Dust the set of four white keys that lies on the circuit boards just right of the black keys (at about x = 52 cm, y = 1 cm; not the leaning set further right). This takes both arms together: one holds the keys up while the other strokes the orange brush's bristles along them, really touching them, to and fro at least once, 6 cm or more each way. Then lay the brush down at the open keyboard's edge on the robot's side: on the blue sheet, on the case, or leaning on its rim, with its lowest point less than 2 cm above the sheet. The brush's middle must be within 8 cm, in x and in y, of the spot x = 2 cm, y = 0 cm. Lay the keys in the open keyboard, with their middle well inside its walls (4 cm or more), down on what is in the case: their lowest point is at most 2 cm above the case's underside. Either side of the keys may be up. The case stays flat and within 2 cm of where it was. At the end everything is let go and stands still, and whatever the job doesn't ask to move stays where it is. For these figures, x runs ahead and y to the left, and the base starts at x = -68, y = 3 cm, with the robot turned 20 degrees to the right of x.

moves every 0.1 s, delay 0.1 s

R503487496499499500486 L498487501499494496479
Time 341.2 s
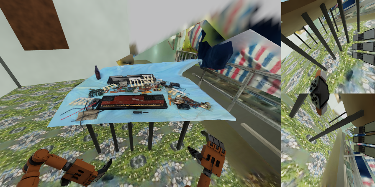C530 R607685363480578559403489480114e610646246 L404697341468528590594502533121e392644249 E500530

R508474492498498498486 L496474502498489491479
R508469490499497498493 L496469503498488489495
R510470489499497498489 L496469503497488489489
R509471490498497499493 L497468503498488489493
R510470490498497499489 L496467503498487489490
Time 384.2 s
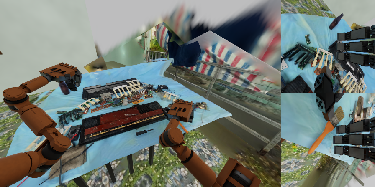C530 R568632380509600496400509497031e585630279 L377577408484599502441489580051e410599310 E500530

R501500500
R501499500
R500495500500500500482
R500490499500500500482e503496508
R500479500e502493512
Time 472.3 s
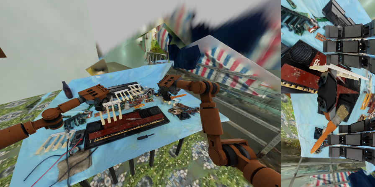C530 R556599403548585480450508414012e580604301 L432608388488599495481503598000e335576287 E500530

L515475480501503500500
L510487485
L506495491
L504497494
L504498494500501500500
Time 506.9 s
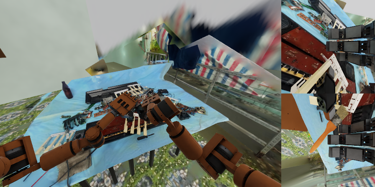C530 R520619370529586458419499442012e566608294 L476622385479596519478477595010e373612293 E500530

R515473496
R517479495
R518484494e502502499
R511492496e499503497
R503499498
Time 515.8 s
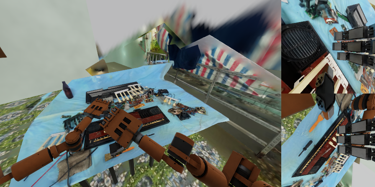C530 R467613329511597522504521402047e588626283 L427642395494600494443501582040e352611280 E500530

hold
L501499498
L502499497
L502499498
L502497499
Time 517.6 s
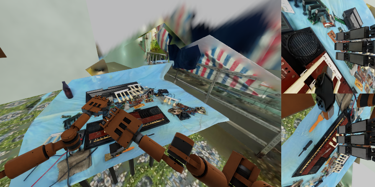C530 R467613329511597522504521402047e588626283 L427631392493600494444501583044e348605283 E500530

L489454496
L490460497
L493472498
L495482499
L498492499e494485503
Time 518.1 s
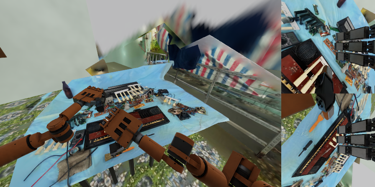C530 R467613329511597522504521402047e588626283 L422611390494600494444502583043e341592286 E500530

L499497500e496489502
hold
hold
hold
hold
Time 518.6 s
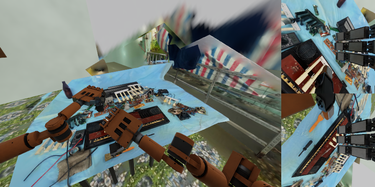C530 R467613329511597522504521402047e588626283 L422610389494600493444502583043e340589286 E500530

hold
hold
hold
hold
hold
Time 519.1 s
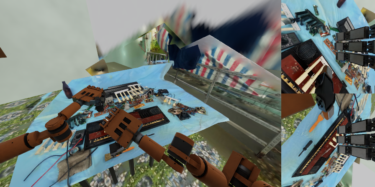C530 R467613329511597522504521402047e588626283 L422610389494600493444502583043e340589286 E500530

hold
hold
hold
hold
hold
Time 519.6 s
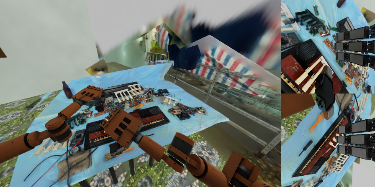C530 R467613329511597522504521402047e588626283 L422610389494600493444502583043e340589286 E500530

done
